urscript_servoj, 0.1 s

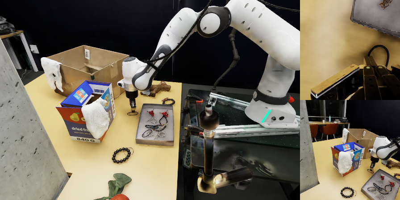R joints -9 61 5 -85 -9 146 -21, 685 -53 13, 0 0 -100, -37 93 0, 3. Camera 404 752 683, 17 -80 -57, -98 -21 0
servoj([-0.1646, 1.0706, 0.0944, -1.4813, -0.1646, 2.5487, -0.3621])
rq_move(248)

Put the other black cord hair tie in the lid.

servoj([-0.1716, 1.0714, 0.0992, -1.4809, -0.1622, 2.5413, -0.3680])
rq_move(255)
